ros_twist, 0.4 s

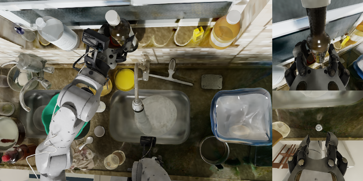R 230 -77 77, 1 1 -100, -1 -100 -1, 55. L 692 -20 551, 88 -41 -22, -43 -90 -3, 69. Camera 450 -194 1290, 9 16 -98, 3 -99 -16

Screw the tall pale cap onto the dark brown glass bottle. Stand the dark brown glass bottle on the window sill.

right_twist: {linear: {x: -0.004, y: -0.003, z: -0.017}, angular: {x: -0.03, y: 0.00, z: 0.02}}
right_gripper: {position: 0.050}
left_twist: {linear: {x: 0.060, y: -0.013, z: -0.040}, angular: {x: -0.01, y: -0.01, z: 0.01}}
left_gripper: {position: 0.030}
